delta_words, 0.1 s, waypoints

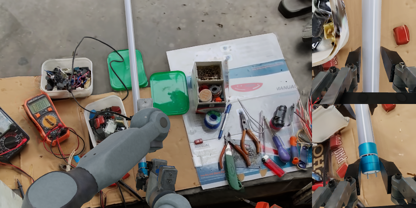R -38 1267 431, -26 75 61, 95 31 3, 27. L -48 1269 521, -11 97 23, 99 9 10, 29. Camera 1304, 0 89 46, 100 0 0

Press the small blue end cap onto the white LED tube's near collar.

R right 2 up 2 away 2 tipaway 1 close 27 L right 4 near 4 tipnear 1 close 28
